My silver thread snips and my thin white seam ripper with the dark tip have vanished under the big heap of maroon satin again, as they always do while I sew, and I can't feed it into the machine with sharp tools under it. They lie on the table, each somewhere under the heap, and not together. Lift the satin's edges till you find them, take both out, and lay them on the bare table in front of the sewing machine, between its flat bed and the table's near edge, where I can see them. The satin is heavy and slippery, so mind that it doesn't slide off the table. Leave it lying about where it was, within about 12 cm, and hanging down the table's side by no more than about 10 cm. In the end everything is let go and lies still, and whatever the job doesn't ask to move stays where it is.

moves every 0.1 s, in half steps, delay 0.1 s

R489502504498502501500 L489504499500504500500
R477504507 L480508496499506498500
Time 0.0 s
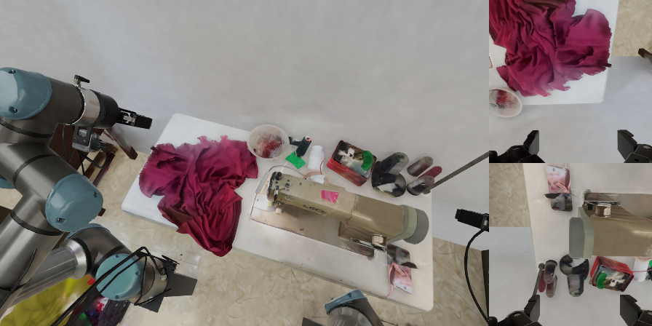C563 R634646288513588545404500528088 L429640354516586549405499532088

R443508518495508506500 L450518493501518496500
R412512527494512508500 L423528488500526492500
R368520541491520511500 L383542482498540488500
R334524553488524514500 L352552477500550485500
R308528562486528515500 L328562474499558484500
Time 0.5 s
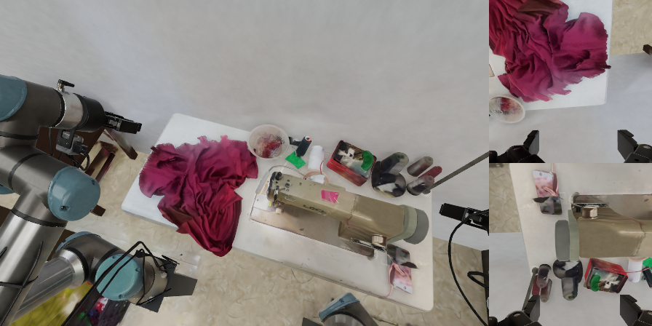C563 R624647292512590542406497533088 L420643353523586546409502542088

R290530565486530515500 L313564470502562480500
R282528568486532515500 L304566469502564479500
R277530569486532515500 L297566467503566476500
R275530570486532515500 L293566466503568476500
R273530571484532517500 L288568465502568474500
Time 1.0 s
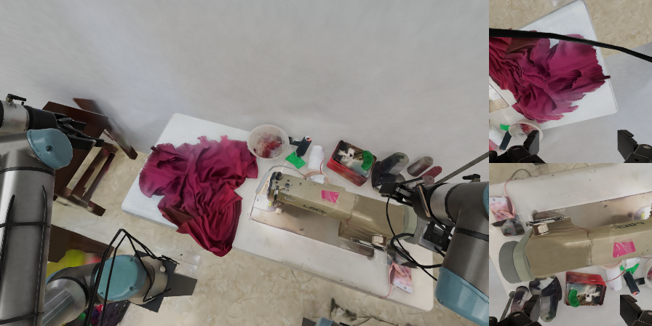C563 R594652302510594533412493548088 L394653349543584534427509568088

R273530571484534517500 L301564467503564476500
R270530569484534517500 L317560469502560479500
R270532569484534517500 L354548474503548482500
R270532569484532515500 L391536479502536487500
R270534569484532517500 L431522486501522491500
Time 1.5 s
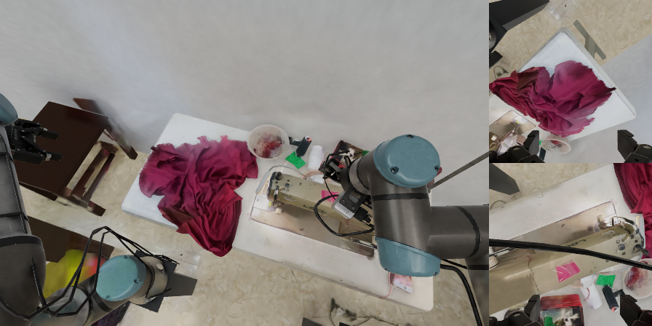C563 R560656313506597524423489563088 L367662345559579518453516587088

R272536569484532517500 L460514492500512494500
R272544569483534518500 L478508496501506496500
R273550566481536519500 L489504497
R277564565482536516500 L496502499
R282576566481536514500
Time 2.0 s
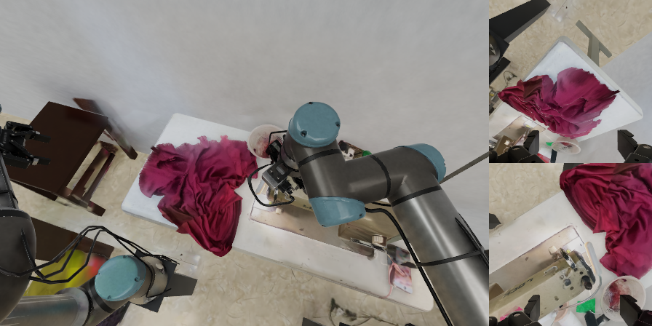C563 R526662323500599515436489576088 L360664343563576514460517590088

R291596563484534509500
R299612560485532505500
R312634556485532500500
R324650553487532498500
R341668547487532498500
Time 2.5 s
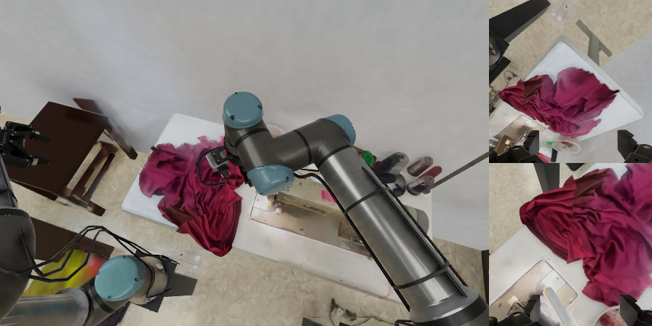C563 R495676333498600507451493587088 L360664343563576514460517590088

R356682543486532496500
R387696533489524497500
R412706525493516498500
R444698515496510499500
R467688508
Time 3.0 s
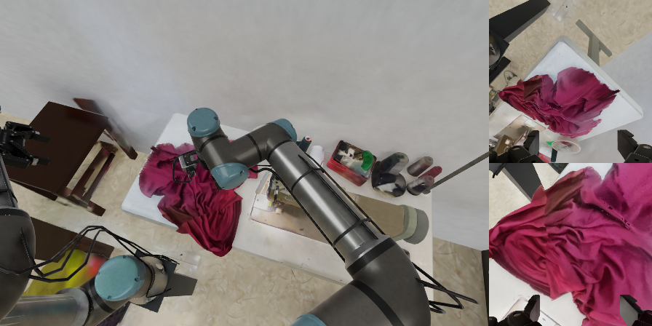C563 R475703339500600501464499593088 L360664343563576514460517590088

R484654501
R491620499
R495578497
R497548499
R499526498
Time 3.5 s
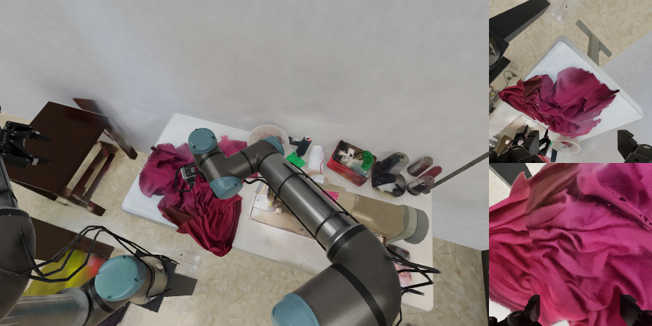C563 R472725340500600500465500594088 L360664343563576514460516590088

R499514498
R499508498
hold
hold
hold
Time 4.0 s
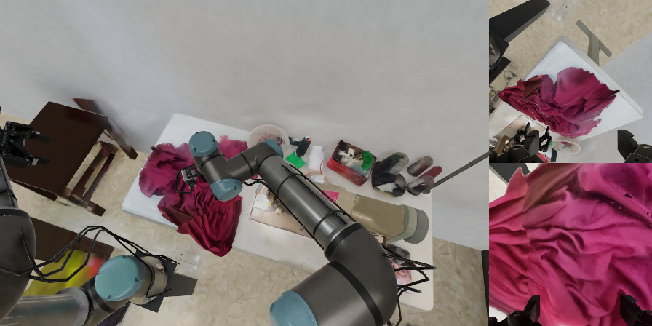C563 R472728340500600500465500594088 L360664343563576514460516590088

R500496500
R500496500
R500496500
R500496500
R501496502
R501496502
R499496503
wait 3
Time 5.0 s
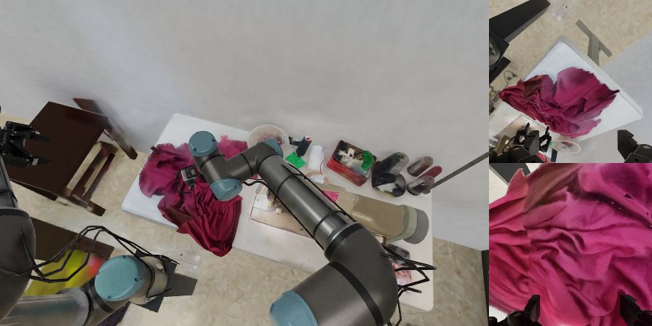C563 R472727340500600500465500594088 L360664343563576514460516590088

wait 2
R502512499
R502524499
R502540499
R501558497
R501562497
R501562497
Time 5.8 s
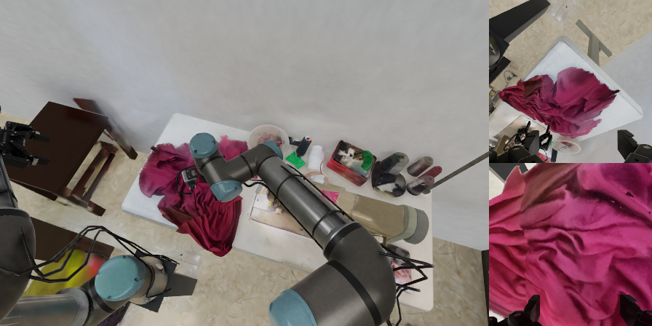C563 R472730340500600500465500594088 L360664343563576514460517590088

R501548497499498498460
R503534497499498498460
R503522497499498498460
R503516497
R503514495497500499460
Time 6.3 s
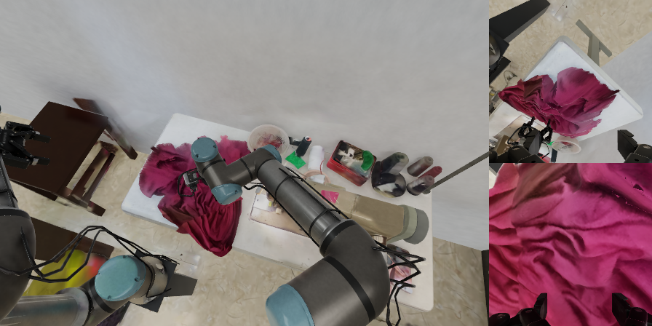C563 R472735341500600501465499594066 L360664343563576514460517590088

R503514495497500499460
R503514495497500499460
R503512495497500499460
R503512495497500499464
R503510495497500499479
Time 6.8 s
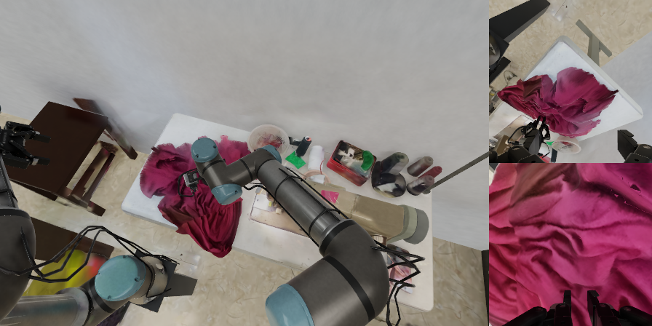C563 R472736340500600501465499594010 L360664343563576514460517590088

R503510495497500499490
R503508495497500499490
R501508496500500500490
R501508496
R501508496
R501508496
R501506496
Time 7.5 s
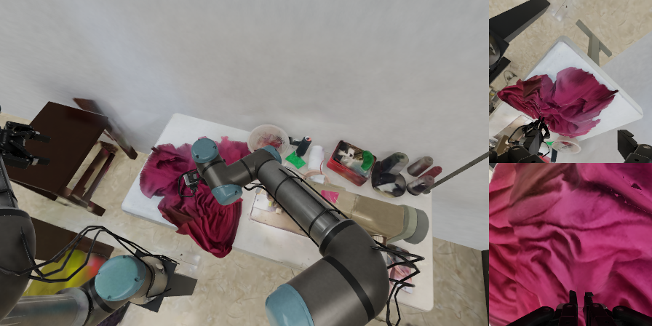C563 R472736340500600501465499594010 L360664343563576514460517590088

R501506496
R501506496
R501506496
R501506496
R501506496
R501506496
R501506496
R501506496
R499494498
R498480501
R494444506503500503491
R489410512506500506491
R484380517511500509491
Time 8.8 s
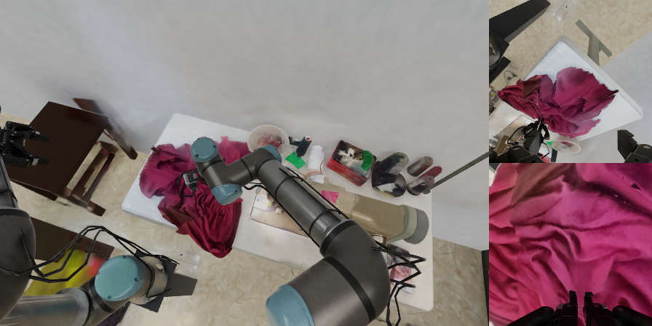C563 R472734341500600501465499594010 L360664343563576514460517590088

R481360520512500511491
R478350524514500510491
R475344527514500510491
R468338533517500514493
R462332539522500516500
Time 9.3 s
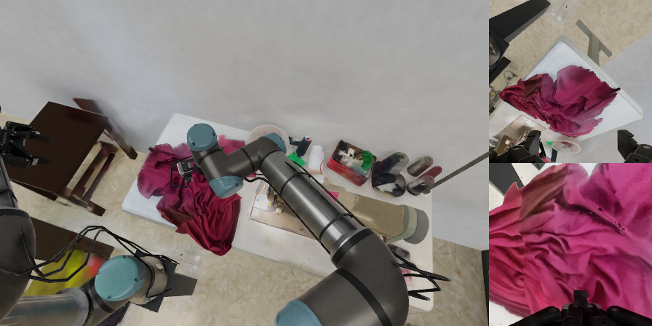C563 R469714344494600508465491593000 L360664343563576514460517590088

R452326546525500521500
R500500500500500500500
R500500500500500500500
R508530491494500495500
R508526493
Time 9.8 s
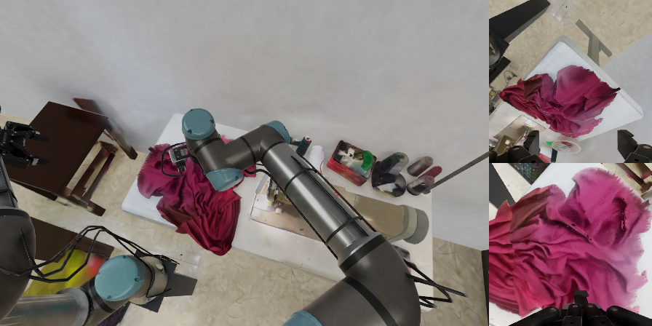C563 R465698348489598514466483592000 L360664343563576514460517590088

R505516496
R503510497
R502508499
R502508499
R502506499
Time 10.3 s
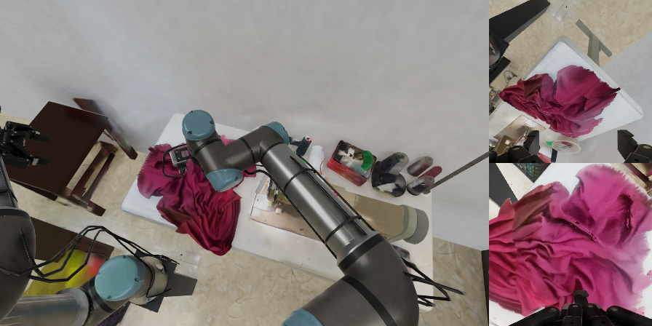C563 R466700347490599513466484593000 L360664343563576514460517590088

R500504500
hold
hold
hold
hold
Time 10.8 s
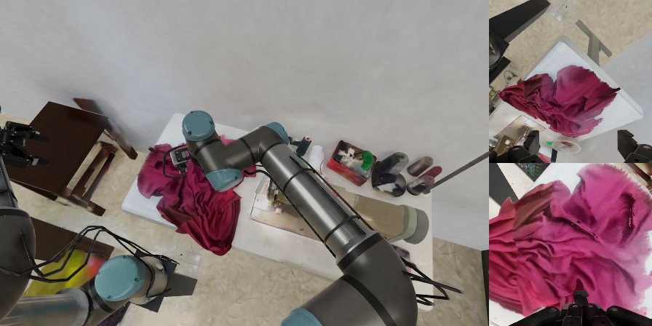C563 R466701347490599512466485593000 L360664343563576514460517590088

hold
R503510497500500500514
R505520494497500499511
R509540489494498495529
R514556483491498492529
R517568480489498491536
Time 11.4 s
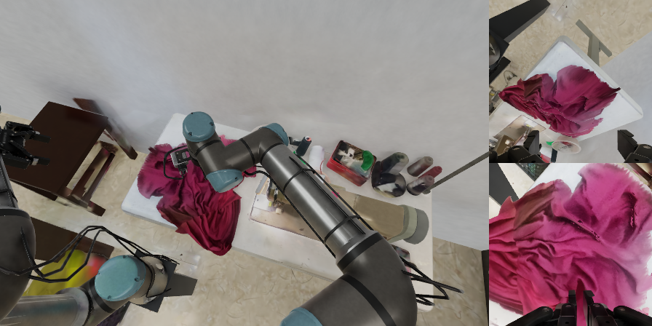C563 R466703347491599512465486593012 L360664343563576514460517590088

R518574478486498490536
R519576475486498488540
R519578475486498488537
R518578476486498488540
R516576478484498488537
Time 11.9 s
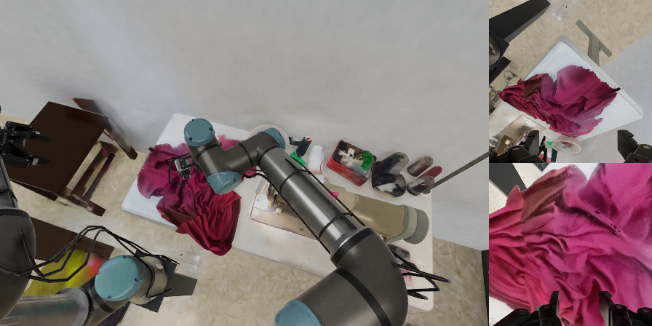C563 R469715343497600505464495593061 L360664343563576514460517590088

R514580479487498492527
R511586482489498493522
R508588487494498495509
R506592492
R505582494
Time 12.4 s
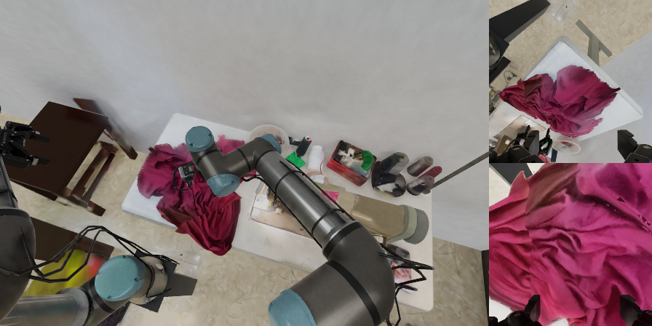C563 R471725341501600499463501593088 L360664343563576514460517590088

R503572495
R503560495
R501552496
R501538497
R501526497
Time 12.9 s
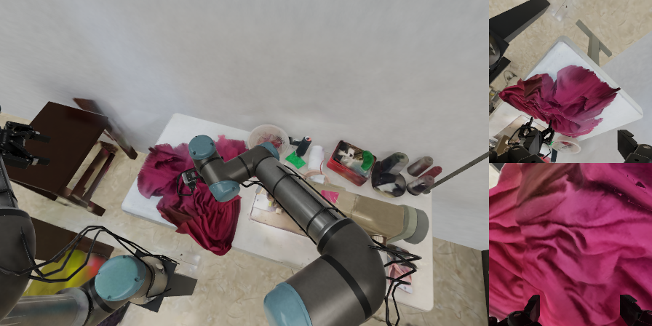C563 R471735341501600499463501593088 L360664343563576514460517590088

R501516497
R501510496
R501506496
R501506496
R501506496
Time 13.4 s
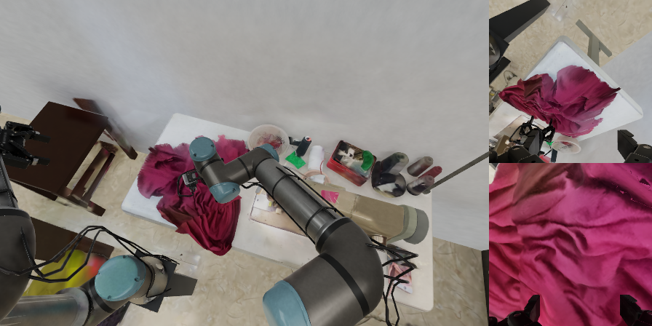C563 R471737341501600499463501593088 L360664343563576514460516590088

R501506496
R501506496
R501508497
R501512497
R501516496
R501520496
R503518495498500501460
R503516495498500501460
R503514495498500501460
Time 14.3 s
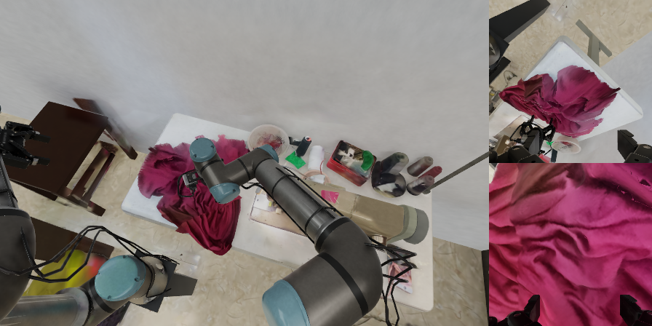C563 R471738341501600500463501593088 L360664343563576514460516590088

R503510495
R504506492497500499460
R504504492497500497460
R503500495497500497460
R503500495497500499460
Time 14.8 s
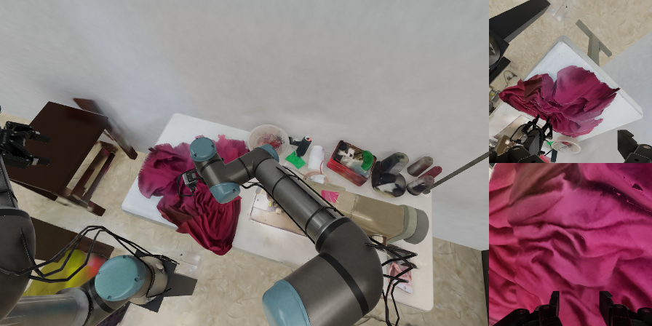C563 R471738342500600500463500593043 L360664343563576514460516590088

R503502495497500499463
R501504496497500499478
R501504496497500499490
R501504496497500499491
R501504497498500501491
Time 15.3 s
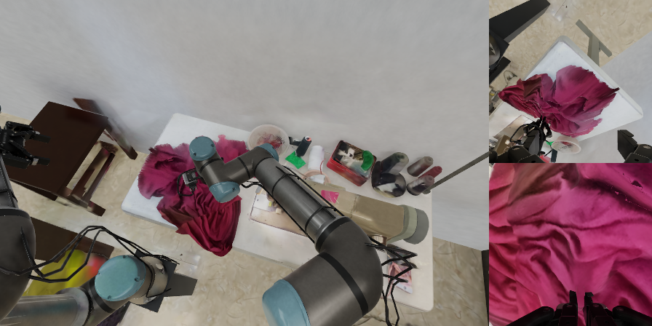C563 R471737342501600500463501593010 L360664343563576514460516590088

R501504497
R501504497
R501504496
R501504496
R501504496
R501502496
R501502496
R501502496
R501502496
R501502496
R501502496
R501502496
R499490498
R498476501503500501491
R493446504505500503491
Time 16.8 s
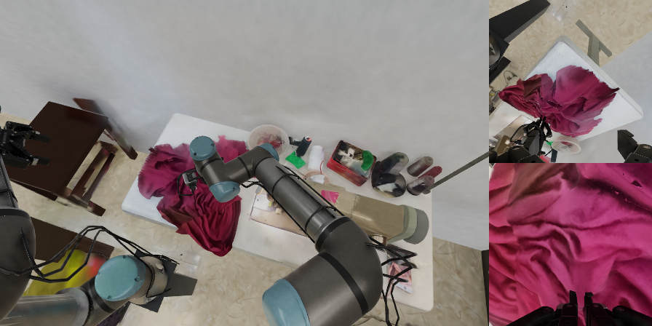C563 R471737342501600499463501593010 L360664343563576514460516590088

R489418512508500506491
R486392515511500509491
R483380518514500510491
R481372519514500510491
R481368519514500510491
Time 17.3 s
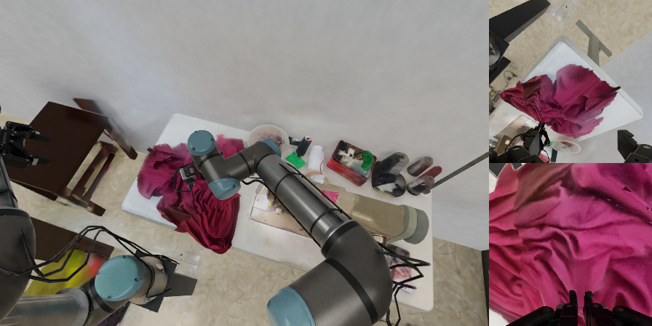C563 R470726343498600503463496593010 L360664343563576514460516590088

R477366522514500510491
R475366522514500512491
R469354528519500515491
R463342535522500518491
R454330541527500521491
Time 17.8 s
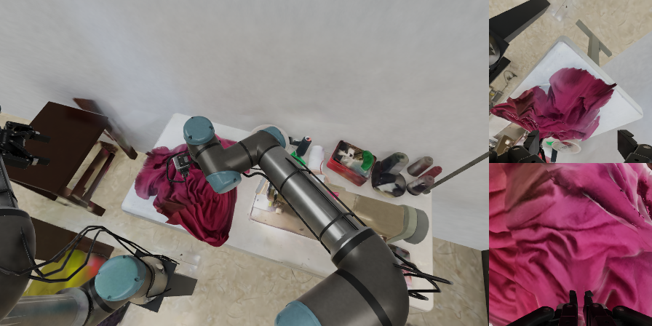C563 R466707347492599511463487592010 L360664343563576514460516590088

R447322546530500522491
R446316548533500525491
R446310548533500525491
R451306545533500525491
R457300538533500525491
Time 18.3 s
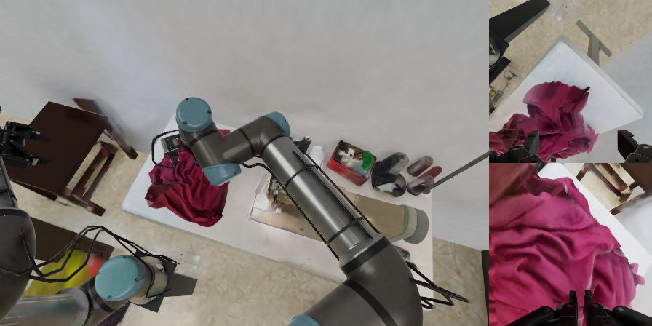C563 R459682354481595525466470589010 L360664343563576514460517590088

R470290530530500522491
R479280521527500521491
R493270513525500519491
R505266503522500518491
R514264498522500518491
